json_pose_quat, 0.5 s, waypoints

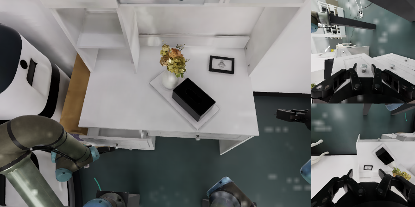R 378 -366 430, 49 1 -87, -1 100 1, 88. L 307 381 -123, 24 -86 -46, 0 47 -88, 52. Camera 121 41 1057, 39 7 -92, 7 -100 -5
{"right": {"position": [0.378, -0.366, 0.430], "rotation": [0.255, -0.003, 0.967, 0.005], "gripper": 0.088}, "left": {"position": [0.307, 0.381, -0.123], "rotation": [0.102, -0.063, 0.852, -0.509], "gripper": 0.052}}

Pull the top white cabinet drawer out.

{"left": {"position": [0.322, 0.357, -0.135], "rotation": [0.101, -0.063, 0.852, -0.510], "gripper": 0.035}}
